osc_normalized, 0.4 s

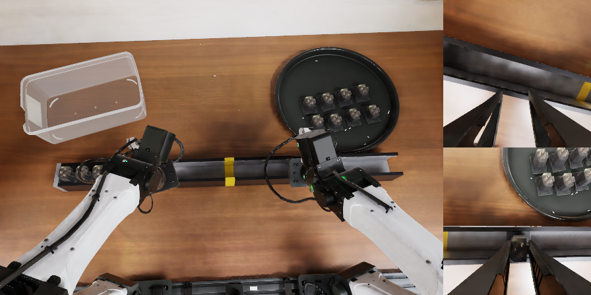R 291 -185 80, 49 -5 -87, -1 -100 5, 30. L 268 179 72, 25 6 -97, 27 -96 1, 39. Camera 66 24 792, 36 -1 -93, -4 -100 -1

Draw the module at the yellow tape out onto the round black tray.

[0.018, -0.439, 0.016, -0.014, -0.023, 0.008, 0.43, 0.001, 0.000, -0.001, -0.005, 0.009, 0.000, 0.17]
